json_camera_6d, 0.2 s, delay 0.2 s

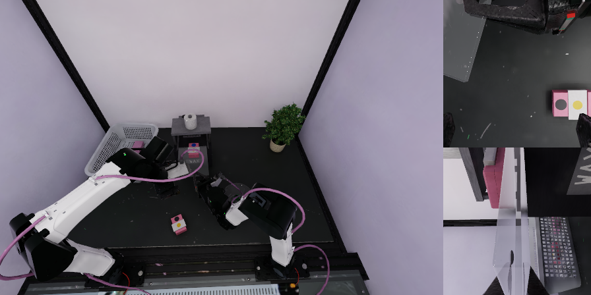R -113 115 819, -54 -65 54, -3 65 76, 8. L -181 137 716, 26 41 87, 41 77 -49, 80. Camera 847, 2 -65 -76
{"right": {"position": [-0.113, 0.115, 0.819], "rotation": [0.843, -0.393, 0.367, -0.025, 0.653, 0.757], "gripper": 0.008}, "left": {"position": [-0.181, 0.137, 0.716], "rotation": [0.873, -0.486, -0.034, 0.411, 0.772, -0.486], "gripper": 0.080}}

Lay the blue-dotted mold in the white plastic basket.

{"right": {"position": [-0.113, 0.115, 0.819], "rotation": [0.843, -0.393, 0.367, -0.025, 0.653, 0.757], "gripper": 0.000}, "left": {"position": [-0.167, 0.084, 0.717], "rotation": [0.646, -0.759, 0.084, 0.737, 0.592, -0.326], "gripper": 0.080}}
